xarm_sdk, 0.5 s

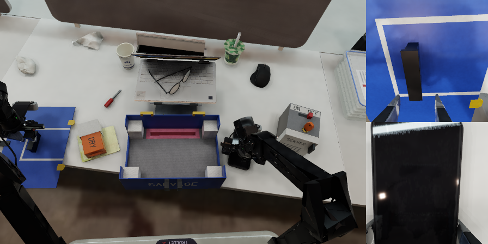R 340 -254 15, 28 -10 -95, -32 -95 1, 81. L 385 493 77, -6 0 -100, -3 -100 1, 40. Camera 4 8 850, 49 -5 -87, -4 -100 4
right.set_servo_cartesian([339.6, -253.7, 15.3, 179.5, -17.4, -18.6])
right.set_gripper_position(787)
left.set_servo_cartesian([385.3, 493.3, 77.0, 179.7, 3.6, -1.7])
left.set_gripper_position(384)

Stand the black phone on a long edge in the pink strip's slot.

right.set_servo_cartesian([344.9, -254.9, 82.0, 173.6, -22.6, -10.2])
right.set_gripper_position(388)
left.set_servo_cartesian([385.1, 422.9, 105.3, 173.1, -3.4, -13.3])
left.set_gripper_position(388)
